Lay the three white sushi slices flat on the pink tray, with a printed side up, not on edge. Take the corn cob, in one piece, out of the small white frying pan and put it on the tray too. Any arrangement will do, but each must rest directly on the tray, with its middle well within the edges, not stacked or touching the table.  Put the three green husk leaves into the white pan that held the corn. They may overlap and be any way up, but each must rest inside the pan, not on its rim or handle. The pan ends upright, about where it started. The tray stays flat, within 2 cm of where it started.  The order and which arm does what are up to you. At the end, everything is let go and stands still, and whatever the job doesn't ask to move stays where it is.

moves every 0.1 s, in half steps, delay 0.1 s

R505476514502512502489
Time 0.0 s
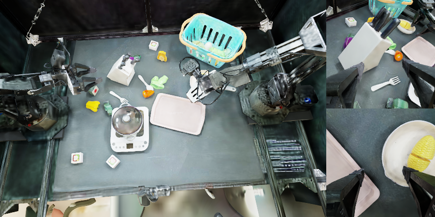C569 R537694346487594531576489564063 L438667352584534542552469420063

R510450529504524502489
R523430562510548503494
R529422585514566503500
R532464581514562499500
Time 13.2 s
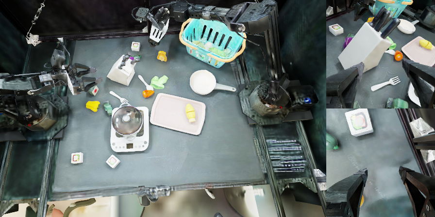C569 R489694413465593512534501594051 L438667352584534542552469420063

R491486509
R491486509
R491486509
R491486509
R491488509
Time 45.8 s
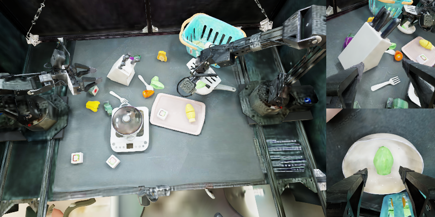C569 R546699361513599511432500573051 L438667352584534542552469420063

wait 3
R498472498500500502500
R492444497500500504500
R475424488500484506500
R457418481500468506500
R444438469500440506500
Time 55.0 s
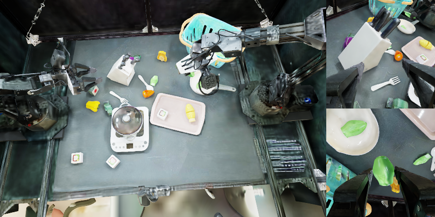C569 R534679360493598517404498471036 L438667352584534542552469420063

R594602498497550490490
R558590497499526492490
R537578495498510494490
R522564496
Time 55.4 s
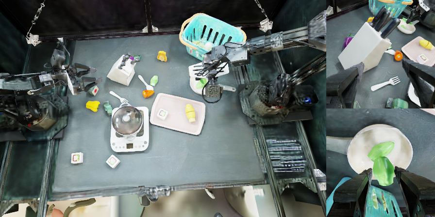C569 R544692360498599517400500492036 L438667352584534542552469420063

R518556495
R516540495498502494490
R516524495498502494490
R510510497500500496490
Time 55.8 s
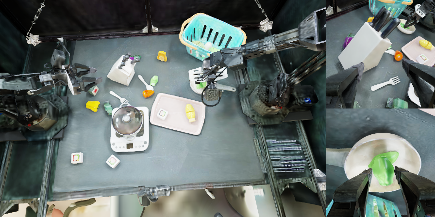C569 R545698360498599517400500492036 L438667352584534542552469420063

R506500496500500498490
R506502495
R506502496
R504502496
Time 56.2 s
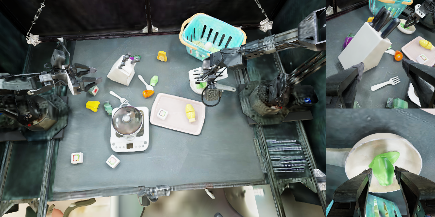C569 R545698360499599517400500492036 L438667352584534542552469420063

R504502496
R504502496
R504502496
R504502496
R504502496
R504502496
R504504496
R504504496
R504502496
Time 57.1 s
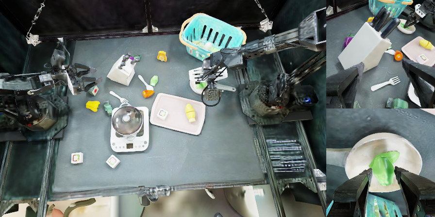C569 R545698360499599517400500492036 L438667352584534542552469420063

R504502496
R504502496
R504504496
R504504496
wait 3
R502502498500500500517
R500500500500500500517
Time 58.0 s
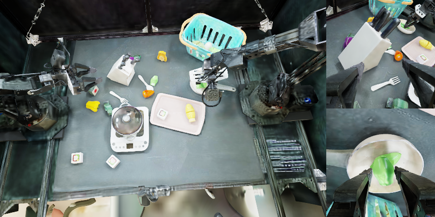C569 R546698360499599517400500492037 L438667352584534542552469420063

R498500500500500500514
hold
hold
hold
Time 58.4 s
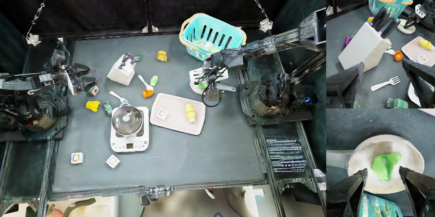C569 R546698360499599517400500492051 L438667352584534542552469420063

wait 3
R494468500500498502500
R488436497500498506500
R447422482483504509500
R409426465467510511500
R371452458455514514500
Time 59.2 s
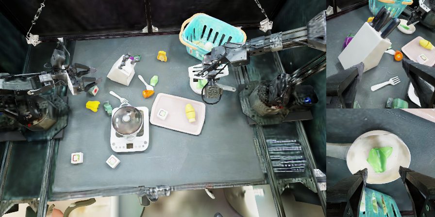C569 R541689357497599511400498493051 L438667352584534542552469420063

R351478458448516518500
R344498491442536517500
R344506524439552513500
R356514567441562507500
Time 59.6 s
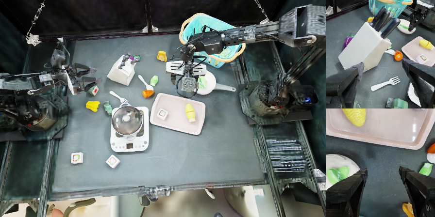C569 R513687352487596477402490515051 L438667352584534542552469420063

R365520587446560504500
R392522574456548502500
R414522551464536503500
R448508526480520504500
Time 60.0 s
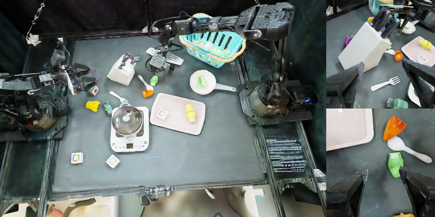C569 R496692362478588458410498543051 L438667352584534542552469420063

R473496514490510503500
R489490507
R496494502498500500500
R496492502
